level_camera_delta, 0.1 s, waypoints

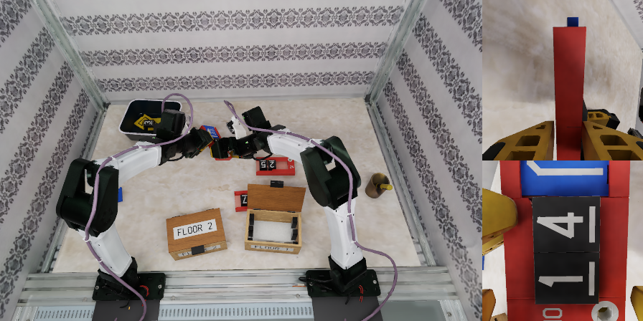R -85 804 568, -78 61 12, 59 67 44, 90. L -136 774 600, 54 64 55, 66 -72 19, 16. Camera 893, -2 83 56, 100 3 0

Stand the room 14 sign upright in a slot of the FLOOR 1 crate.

R500500500500502500497 L500499499500501500490
